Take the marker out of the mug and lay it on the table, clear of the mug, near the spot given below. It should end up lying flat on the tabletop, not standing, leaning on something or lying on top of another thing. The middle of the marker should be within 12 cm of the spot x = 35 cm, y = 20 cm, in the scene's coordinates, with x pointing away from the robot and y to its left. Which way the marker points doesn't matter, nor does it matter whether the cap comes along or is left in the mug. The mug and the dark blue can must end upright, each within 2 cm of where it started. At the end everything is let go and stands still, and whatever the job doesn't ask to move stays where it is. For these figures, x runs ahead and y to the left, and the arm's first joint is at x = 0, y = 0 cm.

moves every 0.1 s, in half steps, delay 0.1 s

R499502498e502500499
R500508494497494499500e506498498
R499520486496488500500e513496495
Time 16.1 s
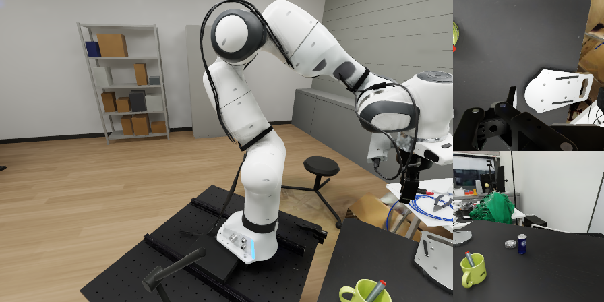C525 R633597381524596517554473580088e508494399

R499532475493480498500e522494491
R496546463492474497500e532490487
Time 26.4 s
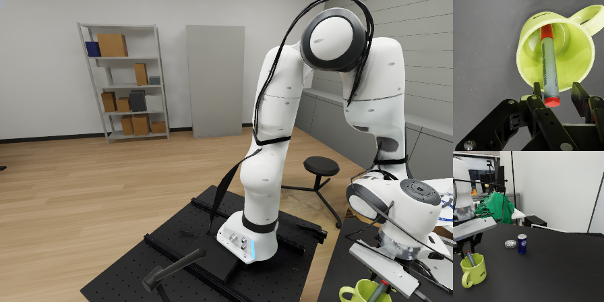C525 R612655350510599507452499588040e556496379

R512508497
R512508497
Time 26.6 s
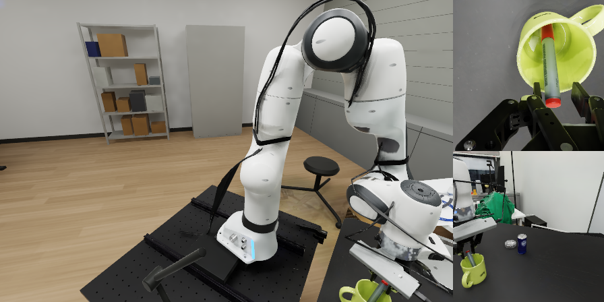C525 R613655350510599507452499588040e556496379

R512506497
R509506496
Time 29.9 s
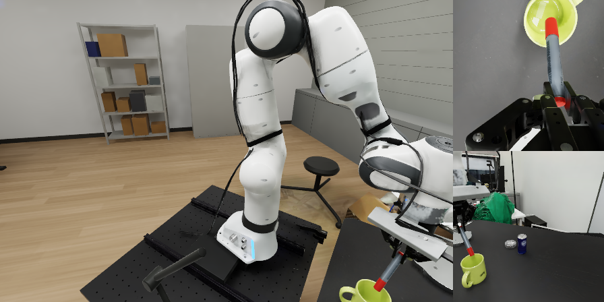C525 R618629352510599506452499588017e529491387

R496498501
R499500498
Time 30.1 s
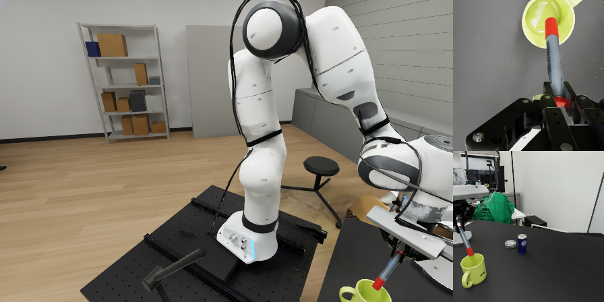C525 R618629352510599506453499588017e528491387

hold
hold
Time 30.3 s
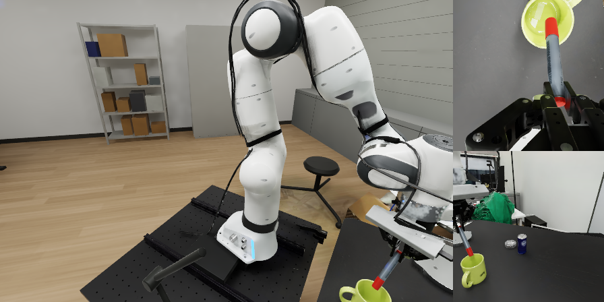C525 R617629352510599506453499588017e528491387

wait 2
R513502516495500509490
R521504532491500516490
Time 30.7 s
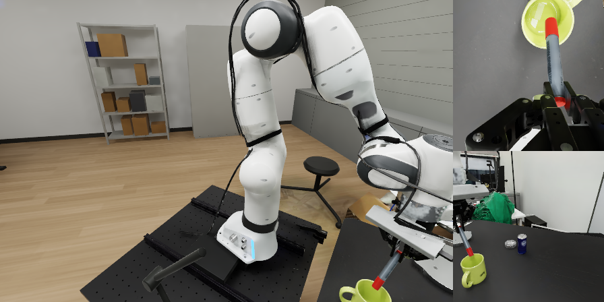C525 R617629352510599506453500588017e528491388

R537510556486500529490
R553514569481500538490
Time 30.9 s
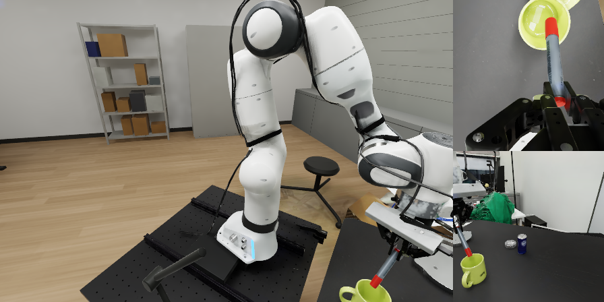C525 R618629356504600502452500588017e529491389

R552518555485500532490
R558530554485502534490
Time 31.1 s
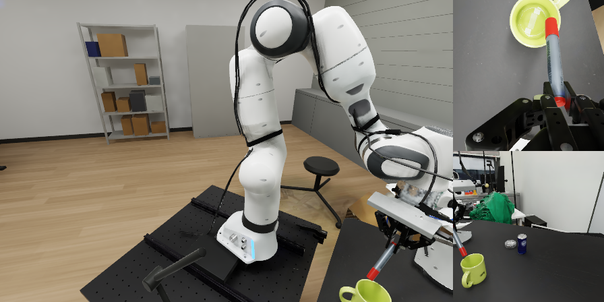C525 R620629362495600496452501588017e533491389

R557542557482502537490
R551538547487502531490
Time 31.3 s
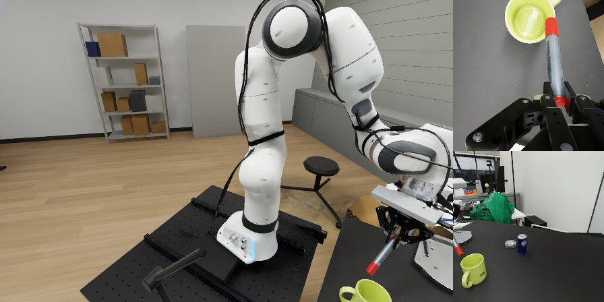C525 R622630364486599491452501588017e539491388

R557550557487502533490
R557558563485502538490
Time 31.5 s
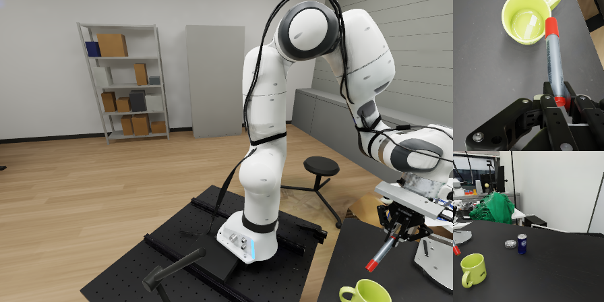C525 R624632367479597487453502588017e546492387

R549550554489500532490
R551564559488500535490
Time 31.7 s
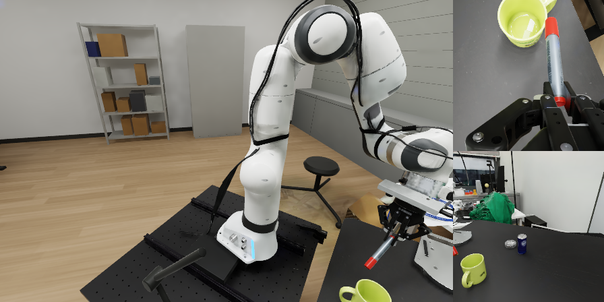C525 R626634371470594482453502588017e554495386

R550574560485500538490
R544566551487500533490
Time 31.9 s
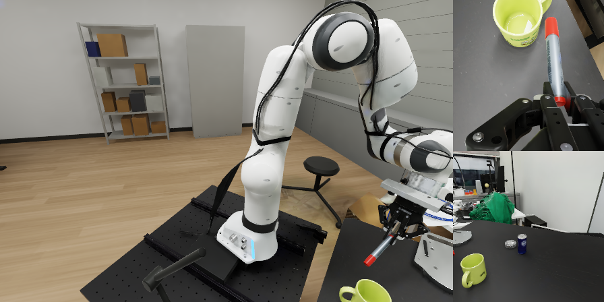C525 R628637373463590479453501588017e562498385

R546578555485500534490
R543588554483502539490
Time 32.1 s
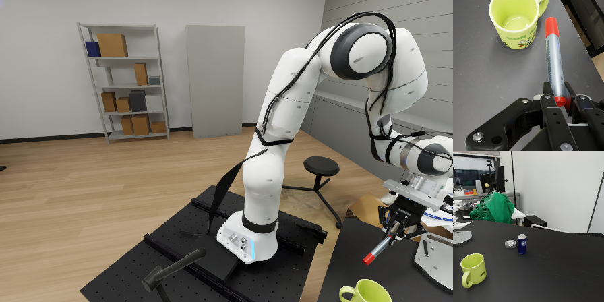C525 R630641376456586475453501588017e571502384

R538578547487502533490
R537592545485500534490
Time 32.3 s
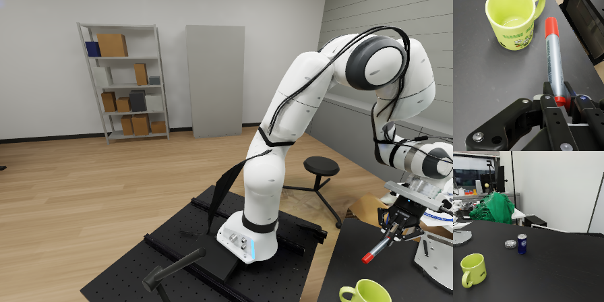C525 R632645379448581472453501588017e579508384

R534600542484500536490
R529592536485500534490
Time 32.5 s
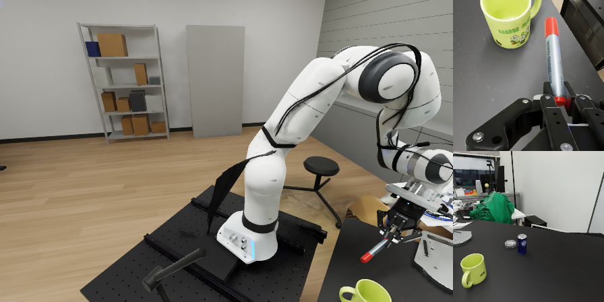C525 R633651381441574468453501588017e589517385

R529604536489500526490
R526608533491500521490
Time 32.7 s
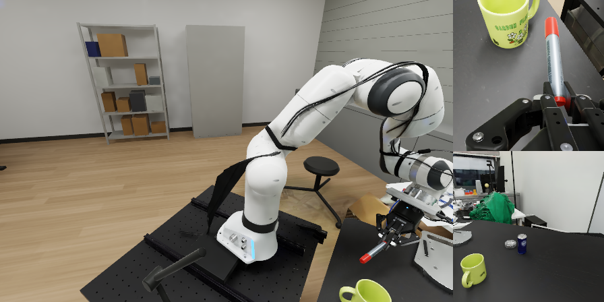C525 R634656383437570466453500588017e593522386

R523604530493500516490
R519582525496500512490
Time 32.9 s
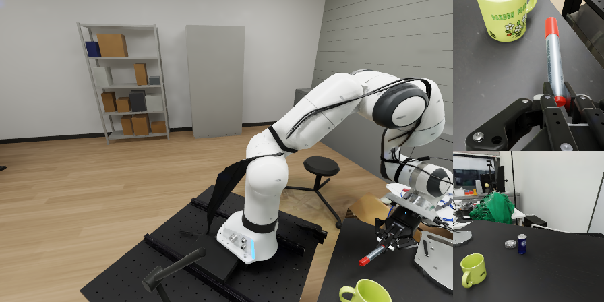C525 R635662384435567465453500588017e598529388

R515574522497500508490
R512564519
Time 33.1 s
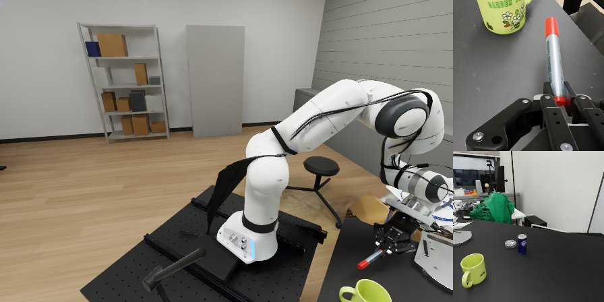C525 R636667384433566465454500589017e601534388

R508558520
R506554519
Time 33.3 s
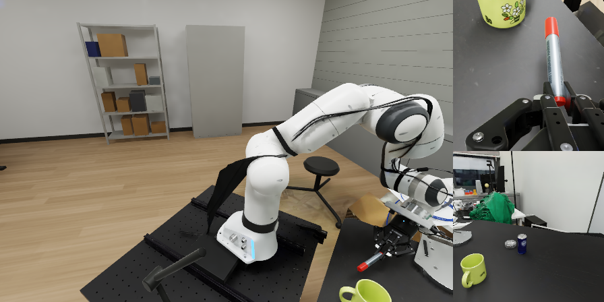C525 R637671384433565465454500589017e603537389

R504550520
R503546518
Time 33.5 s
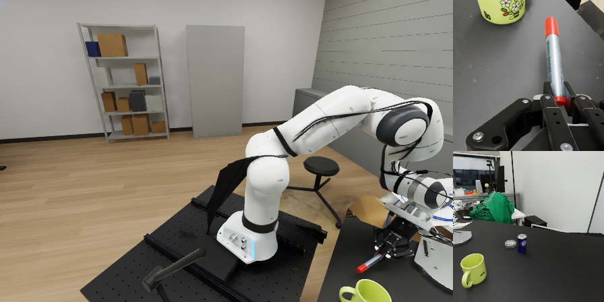C525 R637672384433565465454500589017e603539389

R503546518
R503544518
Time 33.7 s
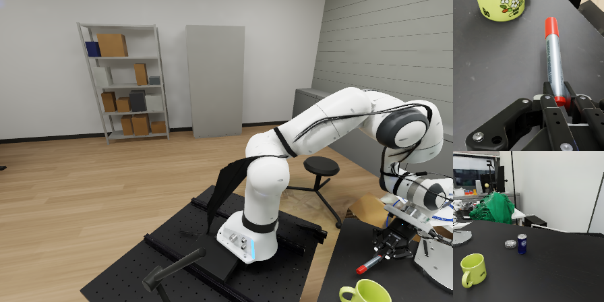C525 R637674385432565465454500589017e604540389

R503546518
R503544518
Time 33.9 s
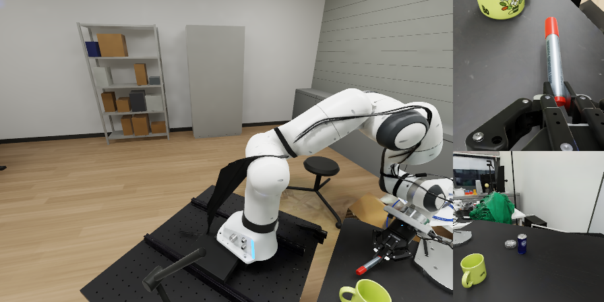C525 R637675385432564465454500589017e604541389

R503540518
R503536518
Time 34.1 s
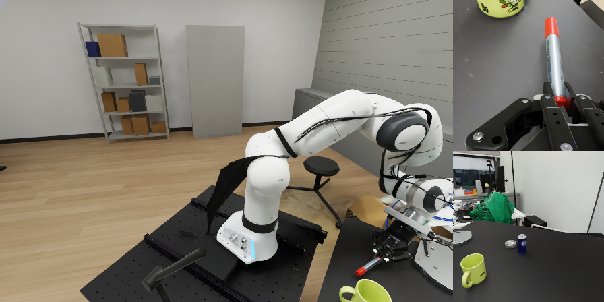C525 R637676385432564465454500589017e605542389

R503532518
R503530518
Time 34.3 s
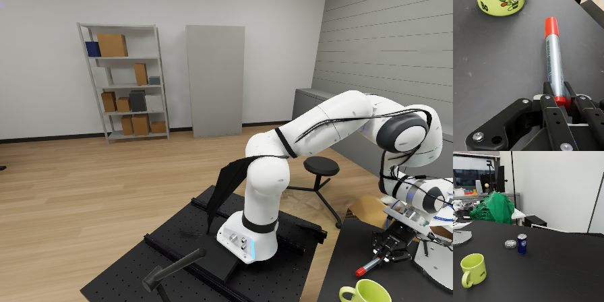C525 R637677385432564464454501589017e605543390

R502526516
R501520513
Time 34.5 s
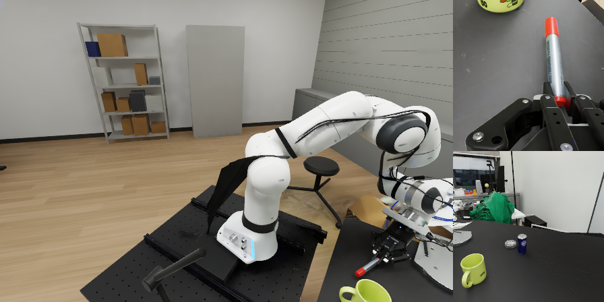C525 R637678386432564464453501588017e606544391

R500510506
R500502504
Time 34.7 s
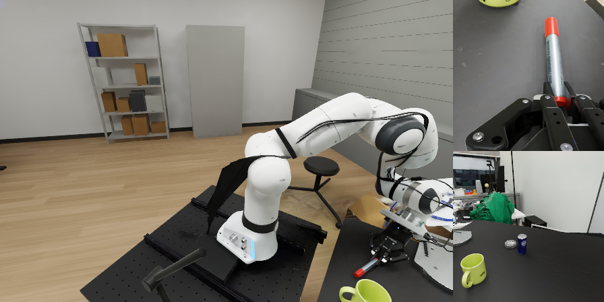C525 R637679386433564463452501588017e606545392

R499502503
R497502503
